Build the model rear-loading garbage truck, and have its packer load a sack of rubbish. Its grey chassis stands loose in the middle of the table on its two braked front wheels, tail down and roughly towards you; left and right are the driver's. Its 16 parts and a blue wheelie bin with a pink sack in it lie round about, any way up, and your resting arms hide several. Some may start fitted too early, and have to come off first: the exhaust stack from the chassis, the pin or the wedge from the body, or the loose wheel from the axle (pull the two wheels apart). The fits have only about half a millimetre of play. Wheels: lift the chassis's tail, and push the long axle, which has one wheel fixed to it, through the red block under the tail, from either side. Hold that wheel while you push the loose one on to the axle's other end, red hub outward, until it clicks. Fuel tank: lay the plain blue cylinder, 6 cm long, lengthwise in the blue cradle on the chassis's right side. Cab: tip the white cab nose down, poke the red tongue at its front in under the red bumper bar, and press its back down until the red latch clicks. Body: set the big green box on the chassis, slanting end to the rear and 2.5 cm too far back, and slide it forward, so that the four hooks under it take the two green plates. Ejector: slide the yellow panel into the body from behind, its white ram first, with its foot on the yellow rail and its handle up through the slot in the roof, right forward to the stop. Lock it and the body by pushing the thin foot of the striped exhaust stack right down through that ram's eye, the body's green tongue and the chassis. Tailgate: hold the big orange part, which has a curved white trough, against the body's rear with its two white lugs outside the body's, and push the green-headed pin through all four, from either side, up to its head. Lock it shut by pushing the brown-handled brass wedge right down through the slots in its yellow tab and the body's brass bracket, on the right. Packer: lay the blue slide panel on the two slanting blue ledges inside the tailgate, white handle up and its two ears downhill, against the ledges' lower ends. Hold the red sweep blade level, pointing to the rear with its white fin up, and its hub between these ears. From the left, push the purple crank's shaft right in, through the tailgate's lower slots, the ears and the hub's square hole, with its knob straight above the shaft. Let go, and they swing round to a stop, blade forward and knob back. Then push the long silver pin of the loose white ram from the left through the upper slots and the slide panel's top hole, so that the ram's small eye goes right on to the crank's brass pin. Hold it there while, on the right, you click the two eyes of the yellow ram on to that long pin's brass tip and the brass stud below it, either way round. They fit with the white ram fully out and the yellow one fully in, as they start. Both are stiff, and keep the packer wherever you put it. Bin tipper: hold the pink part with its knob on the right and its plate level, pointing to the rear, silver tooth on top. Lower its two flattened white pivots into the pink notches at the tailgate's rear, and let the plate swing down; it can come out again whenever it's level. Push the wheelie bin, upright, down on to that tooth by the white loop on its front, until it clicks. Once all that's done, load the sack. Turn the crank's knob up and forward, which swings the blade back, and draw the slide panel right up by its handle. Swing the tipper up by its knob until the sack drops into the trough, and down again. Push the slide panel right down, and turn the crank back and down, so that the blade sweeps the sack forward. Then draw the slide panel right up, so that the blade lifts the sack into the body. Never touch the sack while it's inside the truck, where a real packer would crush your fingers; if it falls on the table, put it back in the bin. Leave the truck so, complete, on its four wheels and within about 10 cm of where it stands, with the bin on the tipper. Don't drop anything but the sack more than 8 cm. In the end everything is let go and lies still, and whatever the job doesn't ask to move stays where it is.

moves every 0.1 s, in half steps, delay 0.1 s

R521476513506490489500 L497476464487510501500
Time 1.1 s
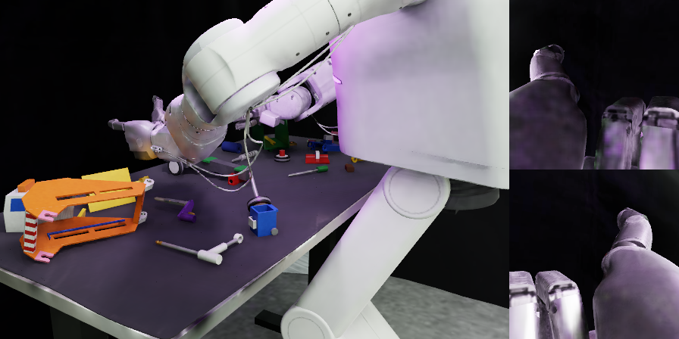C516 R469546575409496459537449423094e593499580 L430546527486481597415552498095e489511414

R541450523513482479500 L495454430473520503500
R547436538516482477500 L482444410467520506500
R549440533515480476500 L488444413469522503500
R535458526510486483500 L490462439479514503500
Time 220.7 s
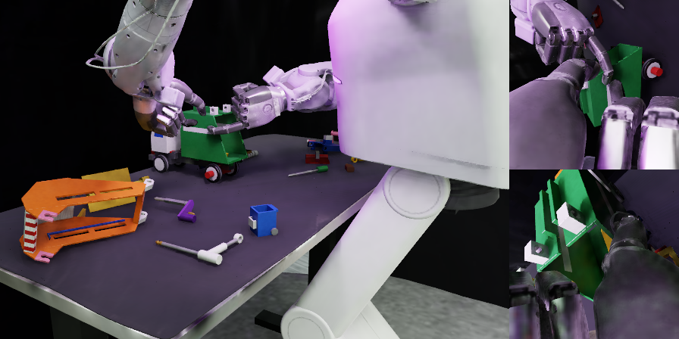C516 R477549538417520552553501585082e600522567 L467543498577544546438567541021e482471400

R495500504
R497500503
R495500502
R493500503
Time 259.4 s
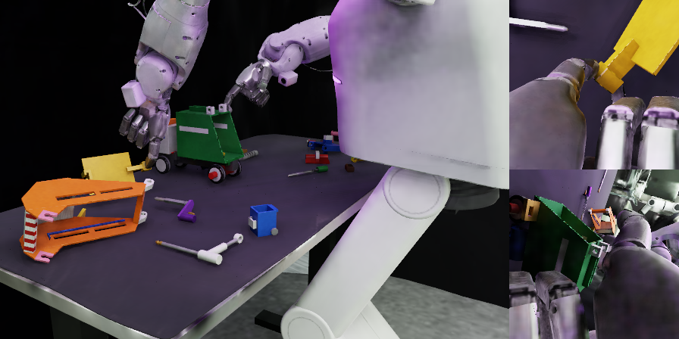C516 R494543562503553415576444467092e590483584 L438565501478585453456534583024e484459451

L548438529523486483490
L537460514522486486490
L525478507517492490490
L525488502515492489490
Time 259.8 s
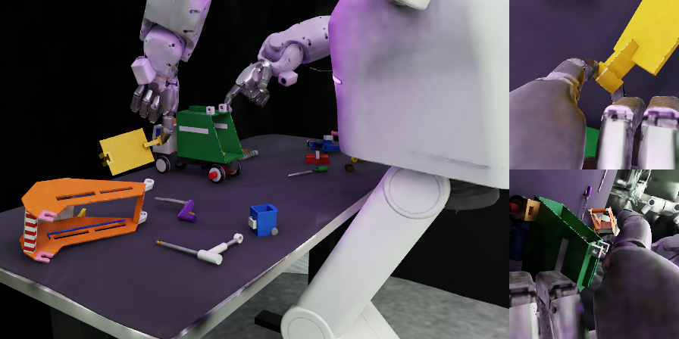C516 R494543562503553415576444467092e590483584 L447556505490593465452527584024e484451444

L521488502513492490490
L521488502513492490490
L523486503515492489490
L523486503517492490490
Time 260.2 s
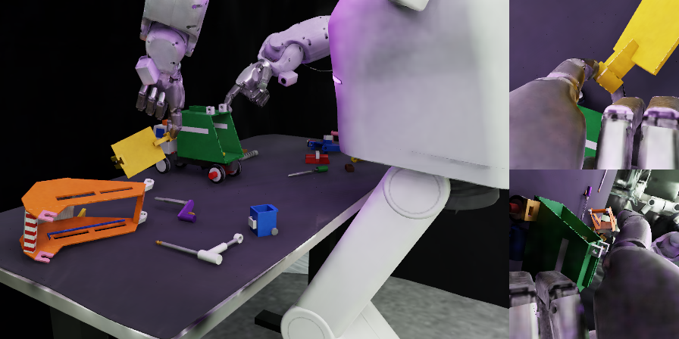C516 R494543562503553415576444467092e590483584 L452554505500597474449522583024e483450438

L519488503516492491490
L521488502513492490490
L524488505515492489490
L524486505515490489490
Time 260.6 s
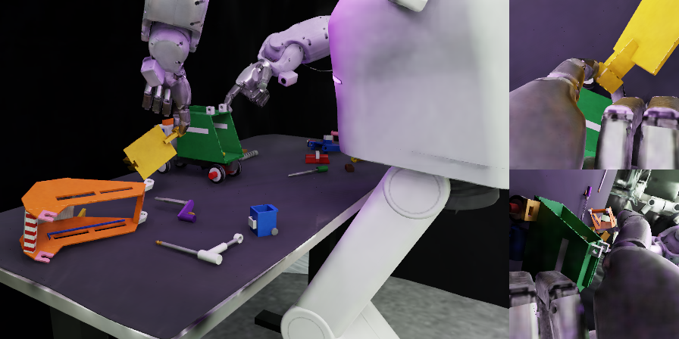C516 R494543562503553415576444467092e590483584 L457551506509599486446517582024e482449431

L521488502514492492490
L521488502514492492490
L523488503515492489490
L523486503517492488490
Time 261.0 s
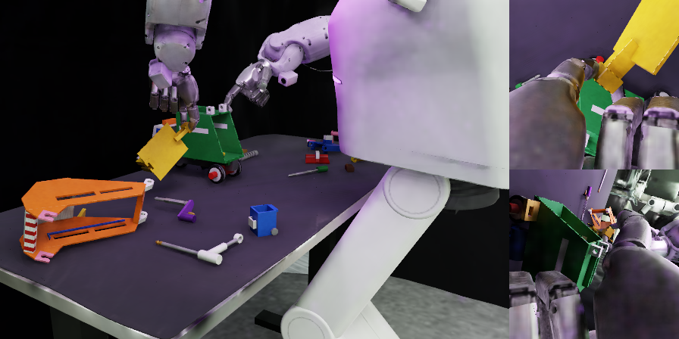C516 R494543562503553415576444467092e590483584 L461549506516599497442512580024e482450425

L521488502513492490490
L521488502514492492490
L524486505516492491490
L523486503515490489490
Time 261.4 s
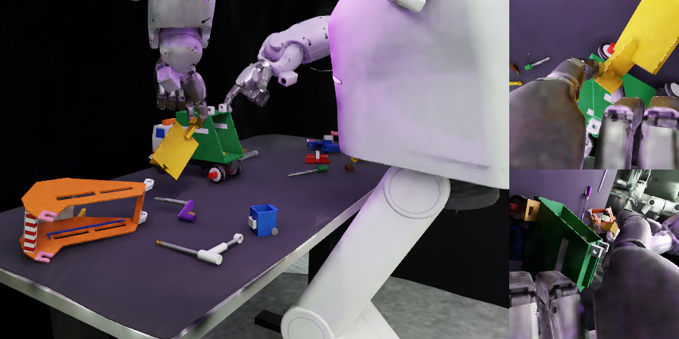C516 R494543562503553415576444467092e590483584 L466547507523597507438508578024e482451419

L521488502513492490490
L521490502513492490490
L523488503515492489490
L525488502517492488490
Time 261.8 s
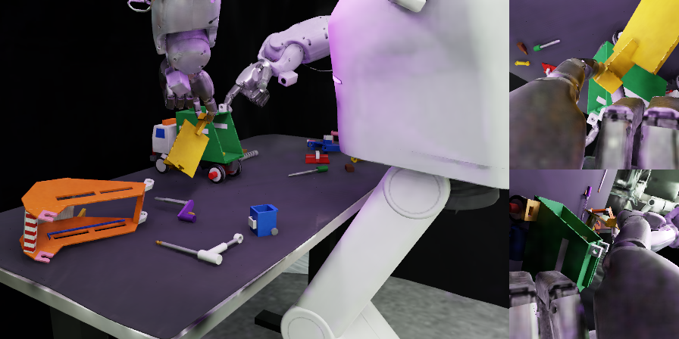C516 R494543562503553415576444467092e590483584 L471544507530593520434505575024e482453412

L521488504514492492490
L521488504514492492490
L523488503515492489490
L525488502517492488490
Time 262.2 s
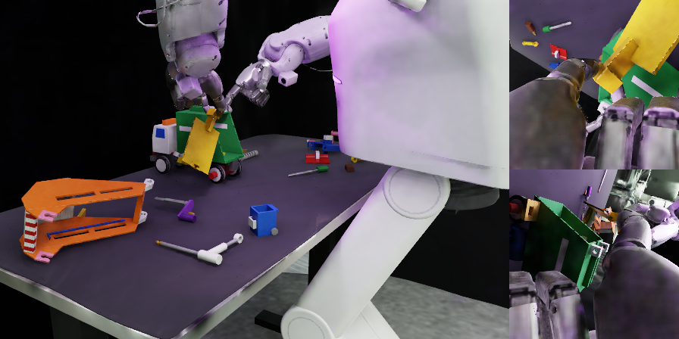C516 R494543562503553415576444467092e590483584 L476542508535588532430502571024e482456407

L521490502513492490490
L521490502513492490490
L523488503515492489490
L525488502515492489490
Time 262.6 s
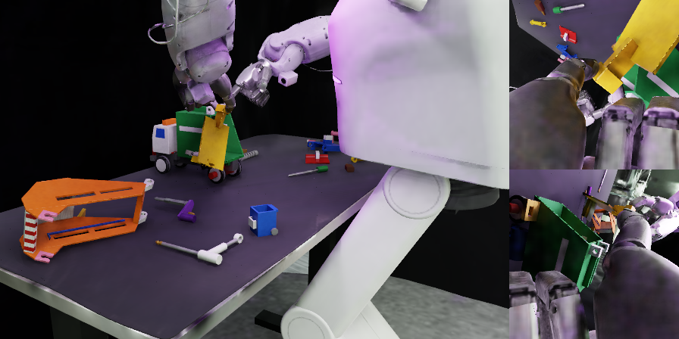C516 R494543562503553415576444467092e590483584 L481539509539581544425500567024e483459402

L522488501513492490490
L522490501513492490490
L523488503515492489490
L526488504517492488490
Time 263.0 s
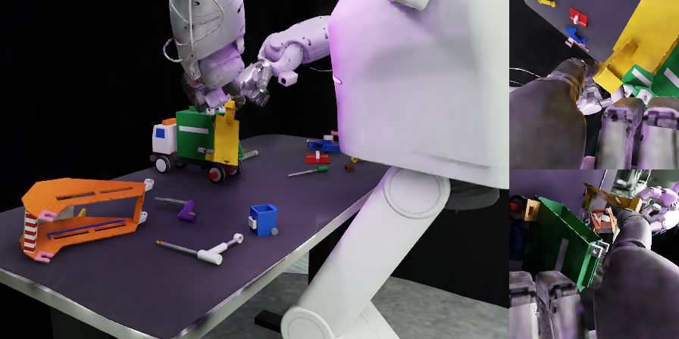C516 R494543562503553415576444467092e590483584 L485537509542574553422499563024e484462399

L521490504514492492490
L521490502513492490490
L524490505515492489490
L527490506515492489490
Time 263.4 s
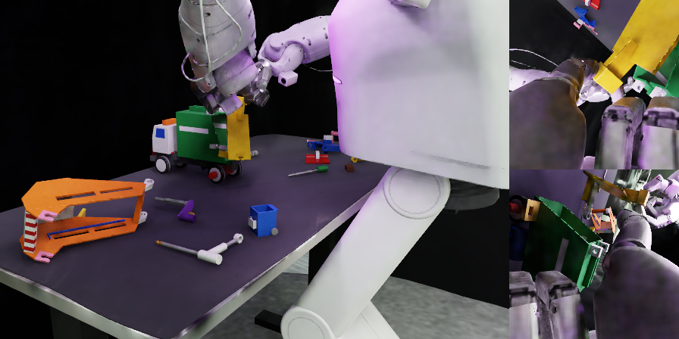C516 R494543562503553415576444467092e590483584 L491535510544563565418498557024e484466396

L526490504513494490490
L521498508510496493490
L520506515507496495490
L521508519505496496490
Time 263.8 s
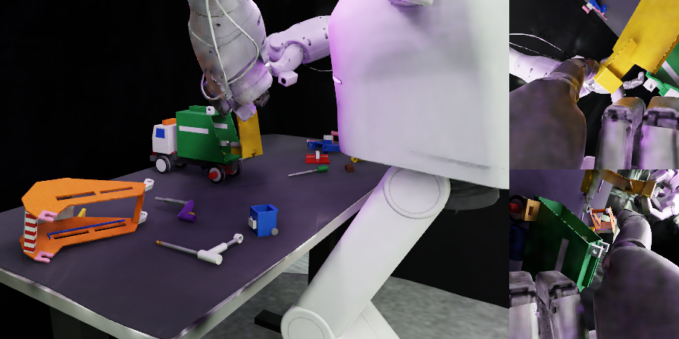C516 R494543562503553415576444467092e590483584 L495534512544555571415499553024e483469398

L521508519505498496490
L521508519507498495490
L521508519507498495490
L517506514
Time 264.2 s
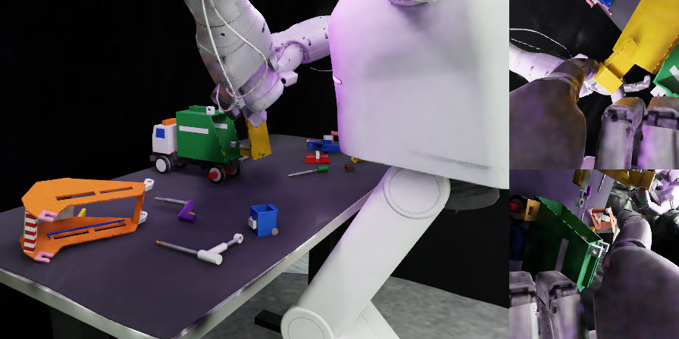C516 R494543562503553415576444467092e590483584 L500536516544550574414499551024e481472402

L506506515e497520508
L497508519e497522508
L497510517
L498506516
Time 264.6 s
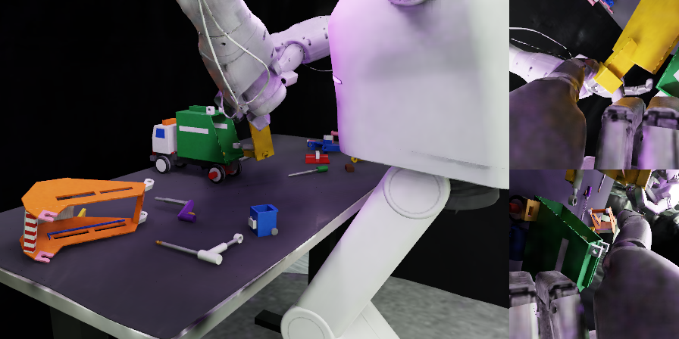C516 R494543562503553415576444467092e590483584 L500537519544550574414499552024e480475405

L498506514
L499506513
L499504512
L500502509e502516499
